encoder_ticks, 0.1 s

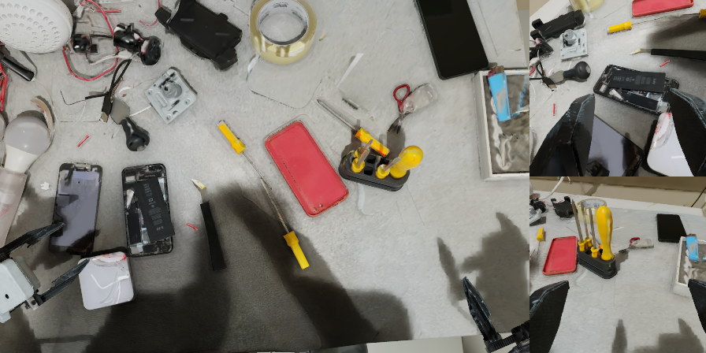R joints 17 -15 -71 -40 21 46 83, 163 -279 156, 89 37 -27, 38 -92 -2, 82. L joints 18 42 52 -17 -23 11 -89, 188 253 127, 59 -69 -42, -80 -55 -22, 49. Camera 153 5 832, 18 0 -98, 1 -100 0
2244,1881,1235,1588,2285,2572,2991,82,2256,2530,2643,1858,1790,2169,1032,49

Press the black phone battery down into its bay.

2244,1881,1235,1588,2285,2572,2991,82,2211,2606,2565,1929,1794,2064,1000,49
